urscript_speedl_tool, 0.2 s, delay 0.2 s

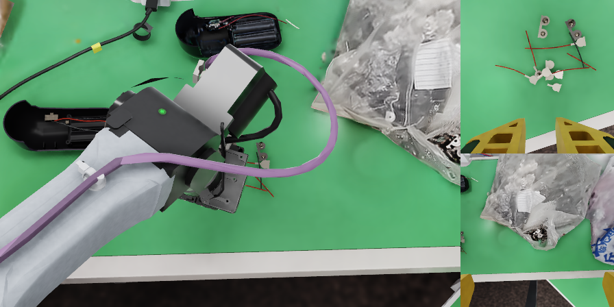R 271 548 266, -1 89 46, 100 1 0, 93. L -38 764 241, 7 98 21, 95 0 -32, 18. Camera 856, -1 94 33, 100 1 0

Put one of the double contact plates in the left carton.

speedl(in_tool([0.000, 0.000, 0.000, 0.00, 0.00, 0.00]), a=5) # right
rq_move(0) # right
speedl(in_tool([-0.001, -0.005, -0.004, 0.00, 0.01, -0.01]), a=5) # left
rq_move(208) # left
